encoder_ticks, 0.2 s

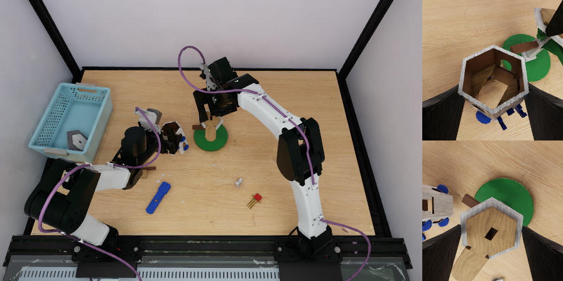R joints 32 127 113 -46 -9 9, 428 -6 128, 36 40 -84, 46 -86 -21, 78. L joints -21 89 26 46 7 -13, 364 131 107, 84 -46 -29, -40 -89 24, 70. Camera -152 0 963, 50 -1 -87, 0 -100 1
2411,3487,3330,1529,1949,2150,78,1804,3064,2346,2573,2128,1895,70

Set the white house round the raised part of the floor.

2412,3481,3316,1521,1957,2150,36,1804,3064,2347,2573,2128,1895,29
